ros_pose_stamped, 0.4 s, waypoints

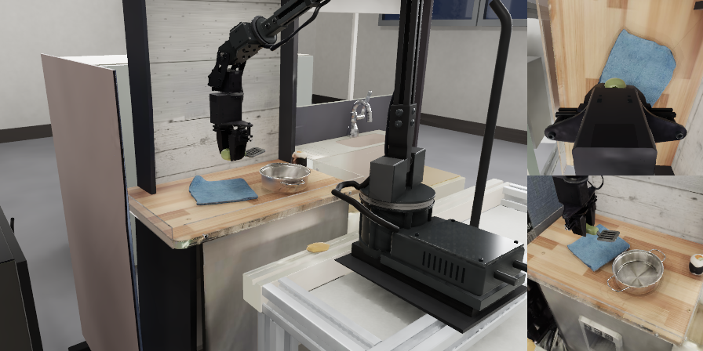R 282 79 88, 1 1 -100, 100 9 1, 23. Camera -350 467 290, 77 -55 -32, -58 -81 0
pose: {position: {x: 0.2816, y: 0.0790, z: 0.0876}, orientation: {x: 0.675, y: 0.738, z: 0.008, w: 0.001}}
gripper: {position: 0.0233}

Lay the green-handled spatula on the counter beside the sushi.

pose: {position: {x: 0.3424, y: 0.0331, z: 0.0827}, orientation: {x: 0.695, y: 0.719, z: 0.003, w: 0.001}}
gripper: {position: 0.0000}
